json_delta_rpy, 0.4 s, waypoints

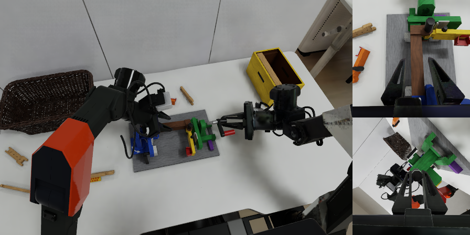R 336 -178 82, 39 84 -37, -72 3 -69, 15. L 360 -3 93, -2 -69 -72, -100 3 0, 35. Camera 43 44 671, 49 -11 -86, -22 -98 0

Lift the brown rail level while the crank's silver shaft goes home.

{"right": {"rotation": {"roll": 0.0, "pitch": -0.1, "yaw": 0.0}, "grip": 0.00}, "left": {"position": {"x": -0.4, "y": -11.6, "z": -14.3}, "rotation": {"roll": 0.5, "pitch": 0.4, "yaw": 0.4}}}
